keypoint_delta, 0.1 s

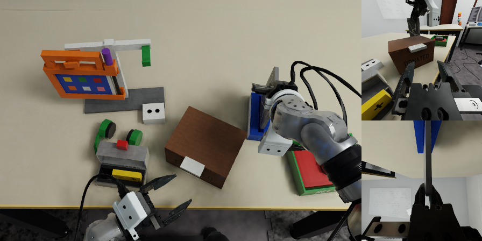R 194 530 352, 11 63 77, -99 -1 15, 8. L -4 617 161, 85 1 53, 53 -1 -85, 55. Camera 677, 0 89 46, 100 0 0

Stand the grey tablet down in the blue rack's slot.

R499509498492499501508499499 L500500500502500496498500504
